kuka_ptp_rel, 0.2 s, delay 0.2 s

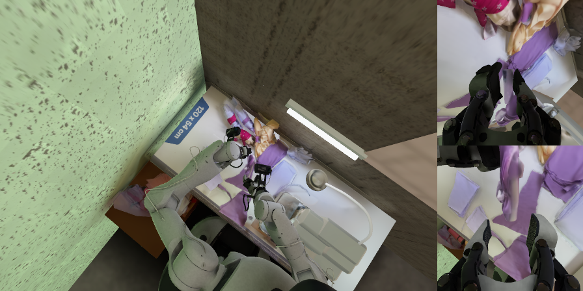R joints -51 -97 26 -85 -52 45 59, 360 218 133, 36 50 -79, 40 -85 -35, 53. L joints 67 -42 -68 -94 -10 46 -45, 461 295 102, 39 -32 -86, 58 -64 50, 14. Camera 218 303 1330, 15 10 -98, 57 -82 0

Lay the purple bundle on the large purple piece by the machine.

R: PTP_REL {A1 -0.21, A2 -1.35, A3 0.54, A4 3.19, A5 0.27, A6 -1.59, A7 -1.94}
R: GRIP(52.2)
L: GRIP(0.0)
